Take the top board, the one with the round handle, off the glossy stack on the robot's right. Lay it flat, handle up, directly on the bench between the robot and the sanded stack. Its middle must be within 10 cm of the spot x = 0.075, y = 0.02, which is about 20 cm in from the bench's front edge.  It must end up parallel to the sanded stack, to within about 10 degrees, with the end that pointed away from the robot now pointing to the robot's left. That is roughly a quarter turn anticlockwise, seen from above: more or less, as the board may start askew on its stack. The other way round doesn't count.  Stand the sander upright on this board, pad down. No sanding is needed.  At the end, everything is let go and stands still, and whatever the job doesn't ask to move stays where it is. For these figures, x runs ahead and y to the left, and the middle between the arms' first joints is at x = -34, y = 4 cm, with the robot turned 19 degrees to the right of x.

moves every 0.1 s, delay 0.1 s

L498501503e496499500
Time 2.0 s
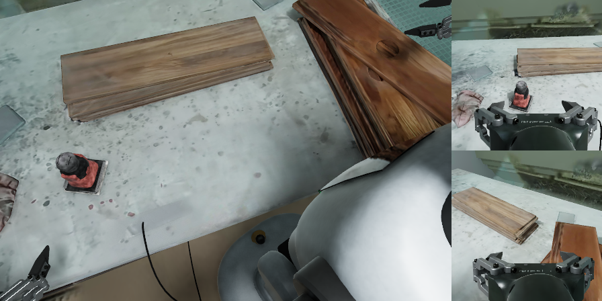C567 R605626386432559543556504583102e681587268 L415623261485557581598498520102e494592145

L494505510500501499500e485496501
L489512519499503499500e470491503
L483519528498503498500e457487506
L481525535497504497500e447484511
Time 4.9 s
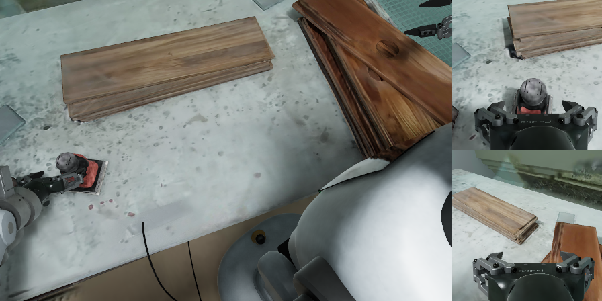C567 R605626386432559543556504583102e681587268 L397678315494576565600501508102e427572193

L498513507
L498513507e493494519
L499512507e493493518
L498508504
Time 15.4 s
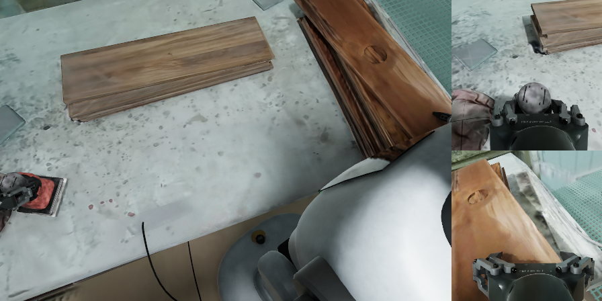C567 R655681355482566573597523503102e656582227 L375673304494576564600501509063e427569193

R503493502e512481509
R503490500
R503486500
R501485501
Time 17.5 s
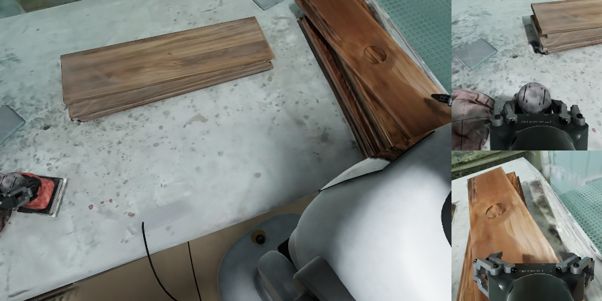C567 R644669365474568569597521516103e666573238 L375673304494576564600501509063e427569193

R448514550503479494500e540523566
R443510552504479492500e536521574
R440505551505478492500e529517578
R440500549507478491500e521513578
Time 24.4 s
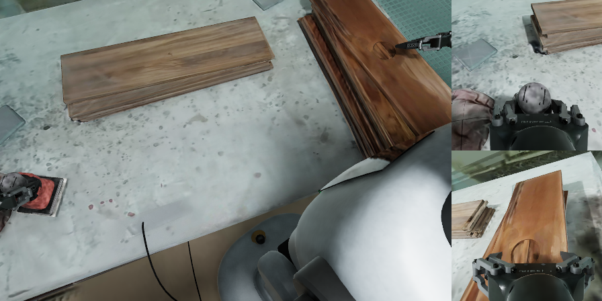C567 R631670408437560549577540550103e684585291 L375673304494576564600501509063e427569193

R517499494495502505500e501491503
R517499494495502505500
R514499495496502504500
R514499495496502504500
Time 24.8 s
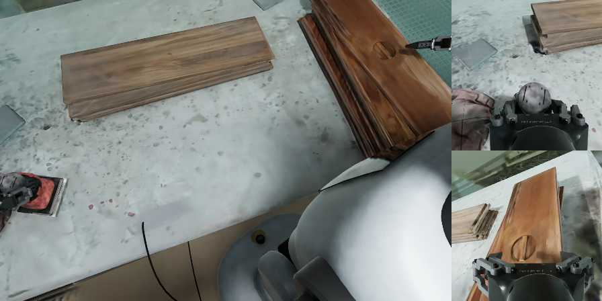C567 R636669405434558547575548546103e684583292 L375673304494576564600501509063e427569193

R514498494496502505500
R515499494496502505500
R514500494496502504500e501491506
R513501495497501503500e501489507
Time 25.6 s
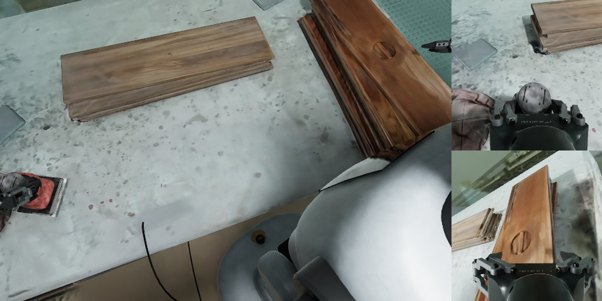C567 R643668402428554544569560539103e685580295 L375673304494576564600501509063e427569193

R505507502495502506500e499497518
R505505503496501505500e499495518
R506507500496501503500
R506506502496502504500
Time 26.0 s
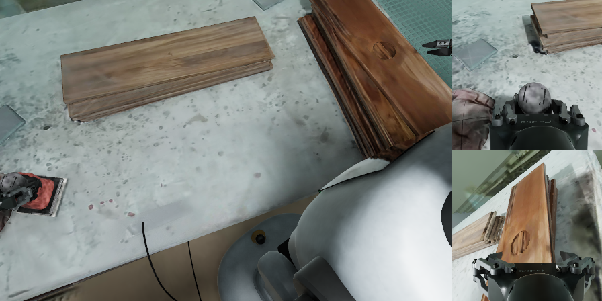C567 R644670403425550542565568534103e684580301 L375673304494576564600501509063e427569193

R504505502497501504500
R504504502497501504500
R504504502497501504500e498497516
R503504502497501502500e498495514
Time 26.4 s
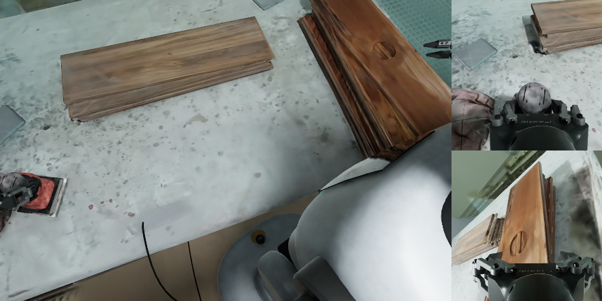C567 R645671403422547542561574530103e683581305 L375673304494576564600501509063e427569193

R504505500497501502500
R504505500497501504500
R504505501497501504500
R504504503496501504500
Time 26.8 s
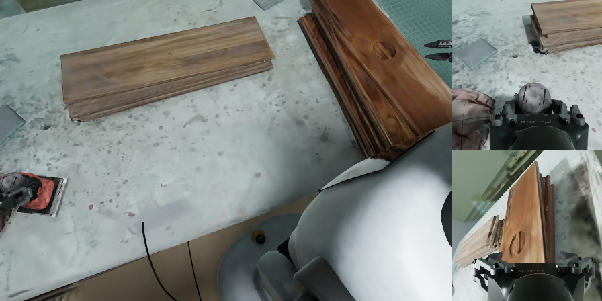C567 R646672404420545541557578527103e682581310 L375673304494576564600501509063e427569193

R504504502496501504500e496500516
R504504502498501502500
R503504500
hold
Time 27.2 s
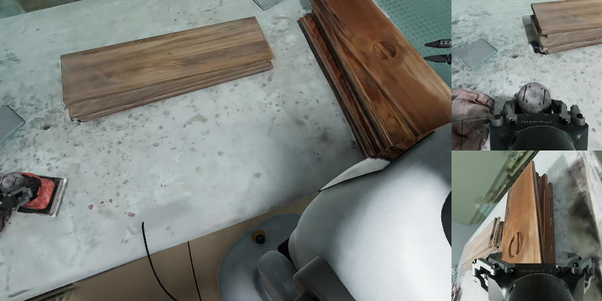C567 R647674404419543540554581523103e681582314 L375673304494576564600501509063e427569193

hold
hold
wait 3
R495503502499500502482
R490506503498499504482
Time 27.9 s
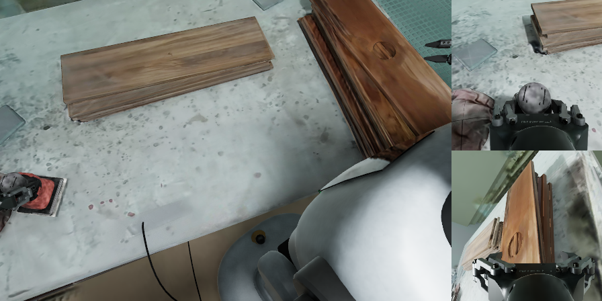C567 R646674405418542540553582523098e681583316 L375673304494576564600501509063e427569193

R489507503498499504488
R491507504498499503500
R492506503498499503500
R492505503499499503500
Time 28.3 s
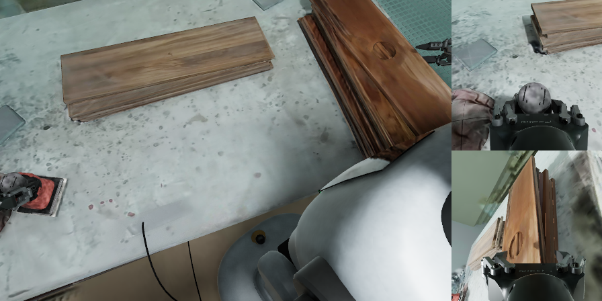C567 R642677406415539537548585521086e679587319 L375673304494576564600501509063e427569193

R493505502499500503500
R495505501498500503500
R495504502499500501473e497504505
R495503503500500500473e498500505
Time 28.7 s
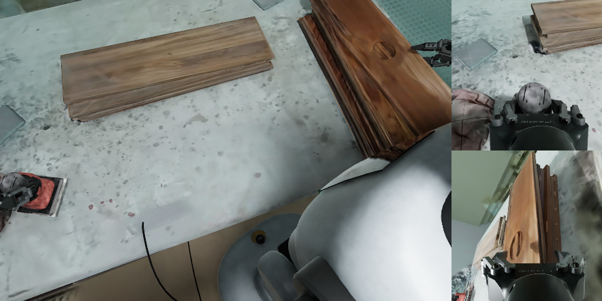C567 R640678407414536536545587521082e678591320 L375673304494576564600501509063e427569193

R494504501500499500481
R495504501500500500495
R497503501
R496503500
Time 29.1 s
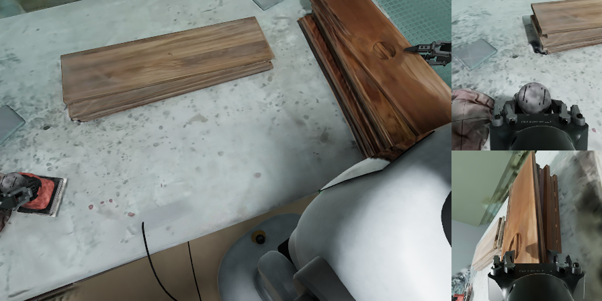C567 R638679408414536536546587521059e677592321 L375673304494576564600501509063e427569193

R495503500
R495503500
R495503501e498499505
R495503501e498499505
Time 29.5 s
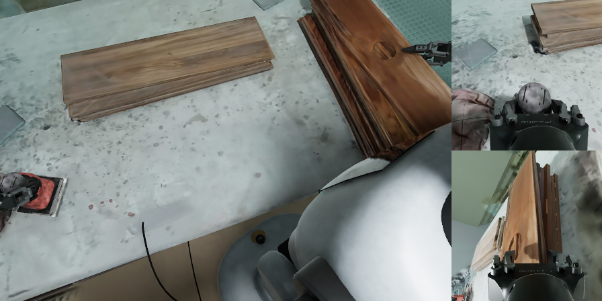C567 R637680408414536537545587521059e677592321 L375673304494576564600501509063e427569193

R496504500
R495503501
R495503501
R496503500
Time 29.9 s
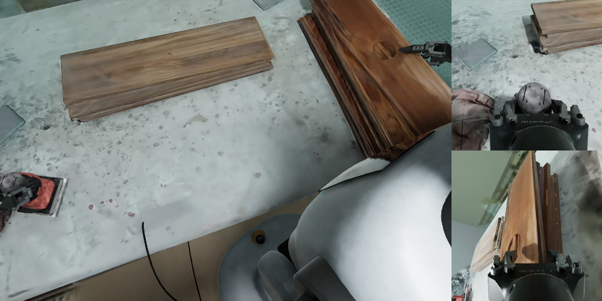C567 R635681409414536536546586521059e677592322 L375673304494576564600501509063e427569193

R498502499499500500460
R500501498499500500460
R500501498499500500460
R500503498499500500461
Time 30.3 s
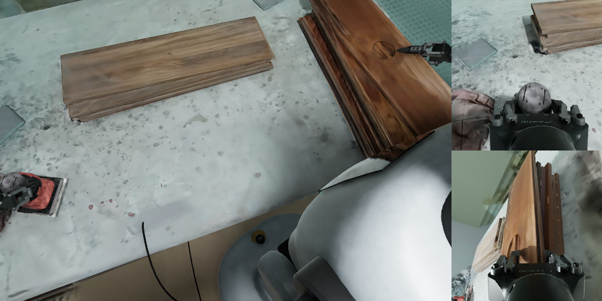C567 R634681409414536537545587521040e677593322 L375673304494576564600501509063e427569193

R500503498499500500461
R501503498500500499461
R501503498
R501503498
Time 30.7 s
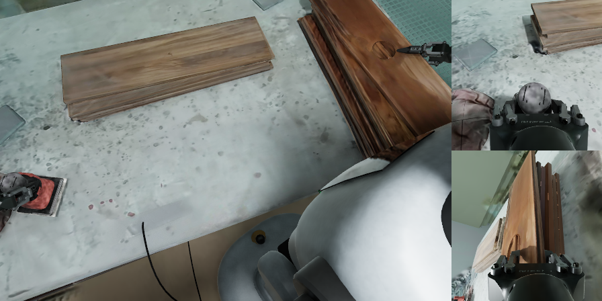C567 R634681409414535537545587521040e677593322 L375673304494576564600501509063e427569193

R501503499
R501503499
R501503498
R501503498
R501503499
R501504499
R501504498
R501503498
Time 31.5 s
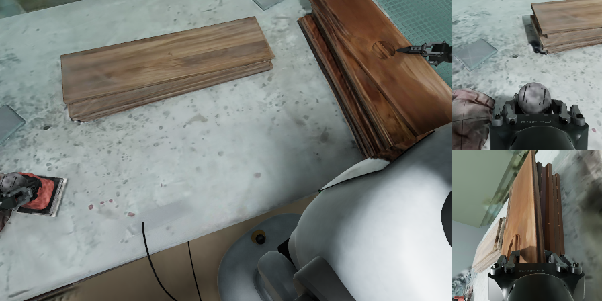C567 R634681409414535537545587521040e677593322 L375673304494576564600501509063e427569193

R501503498
R501504498
R501504498
R502500498
R502496499
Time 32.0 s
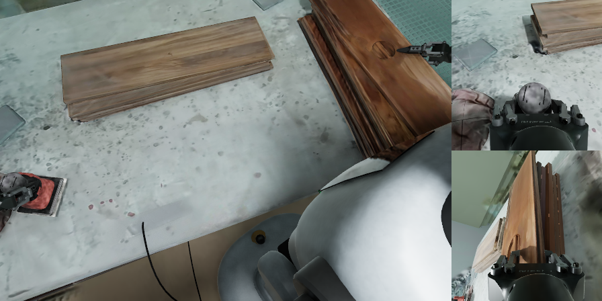C567 R634680409414535537545587521039e677591322 L375673304494576564600501509063e427569193

R501491498
R500488498499499499463
R499488497499499499465
R498488498500500499467
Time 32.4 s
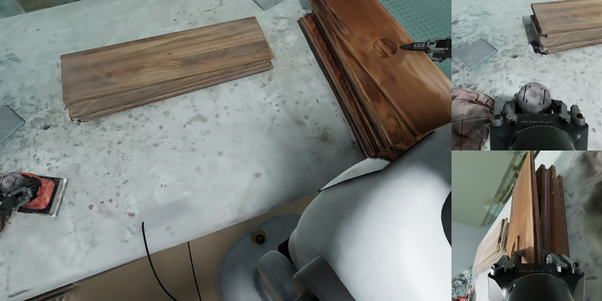C567 R634676409414536537545587521032e678586323 L375673304494576564600501509063e427569193

R498488497500500499470
R498488497499499500472
R499492497499499500473e501490499
R498492497499500499476
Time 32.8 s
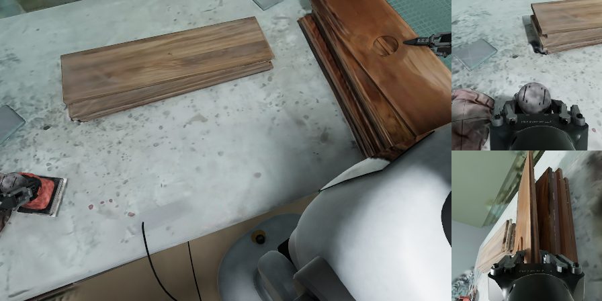C567 R633670409414535536545587521025e678579323 L375673304494576564600501509063e427569193

R496490497500500499477
R495487496500500500477
R495487497500500500479
R495486497500500500480
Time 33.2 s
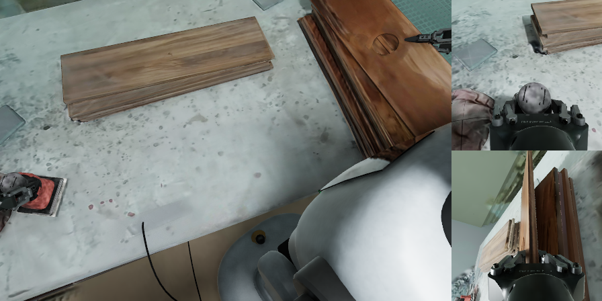C567 R631665408414536536545587521019e680577318 L375673304494576564600501509063e427569193

R495486497500500500482
R498492498500500500484e502492496
R501492499500501500486e501491498
R500487500500500500486
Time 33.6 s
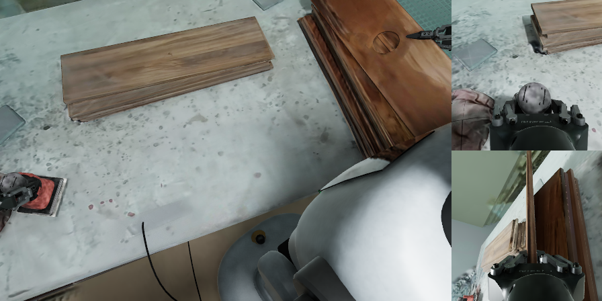C567 R630662407414537536546587521015e682576314 L375673304494576564600501509063e427569193

R499483500500500501486
R498479502
R497477503
R496476504502500503490
